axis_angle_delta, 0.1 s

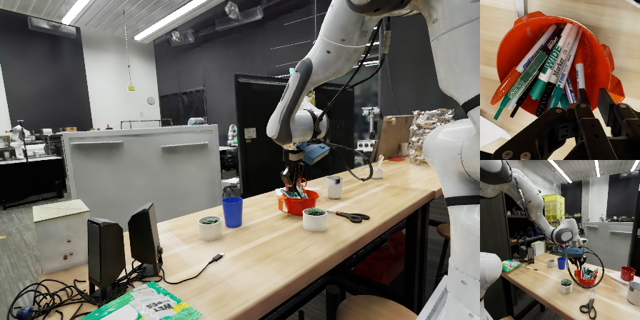R 542 -188 114, 18 -16 -97, -9 98 -18, 18. Camera -23 545 351, 76 -64 -13, -65 -76 -5

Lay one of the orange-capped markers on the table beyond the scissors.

position: 0.3 -0.6 -2.7; rotation: -0.51 0.37 0.78 2.5; gripper: 1.8
